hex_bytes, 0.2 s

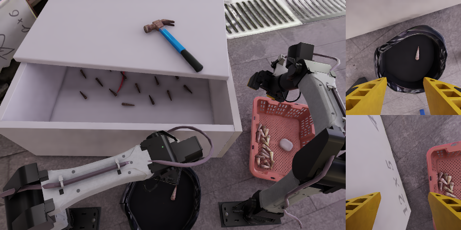R 371 637 418, -12 92 37, 91 24 -32, 71. L 10 674 121, 2 100 5, 97 -1 -25, 55. Camera 926, 6 90 43, 100 -7 0

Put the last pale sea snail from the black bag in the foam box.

8547187B883880B7BA3E775F8B291D7FB7F081867C
